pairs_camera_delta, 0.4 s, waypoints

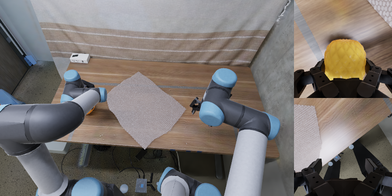R 257 96 835, -2 57 82, 73 57 -38, 85. L -394 48 1171, 1 57 82, 88 38 -27, 73. Camera 1046, 0 -57 -82

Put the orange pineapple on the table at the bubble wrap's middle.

R: position x=+0 y=+0 z=+0 | L: position x=+0 y=-22 z=-31 rotation rx=+0.1 ry=-0.1 rz=-0.1 grip=-40
